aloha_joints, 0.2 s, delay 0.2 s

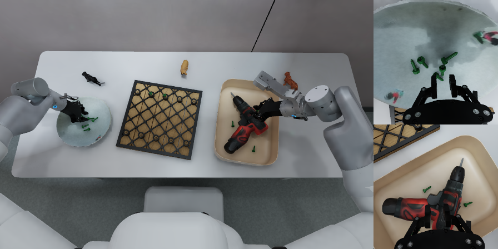R joints 48 68 -39 -105 27 61 61, 439 -267 172, 29 41 -87, 81 -58 0, 21. L joints -100 58 126 -67 147 -7 65, 463 407 48, 2 -21 -98, 99 13 0, 20. Camera 138 -9 909, 32 -1 -95, 0 -100 1
[-1.749, 1.015, 2.191, -1.168, 2.572, -0.114, 1.129, 0.29, 0.832, 1.188, -0.676, -1.828, 0.475, 1.058, 1.071, 0.30]

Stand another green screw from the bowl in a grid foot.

[-1.724, 1.005, 2.193, -1.151, 2.565, -0.102, 1.109, 0.29, 0.832, 1.188, -0.676, -1.828, 0.475, 1.058, 1.071, 0.28]
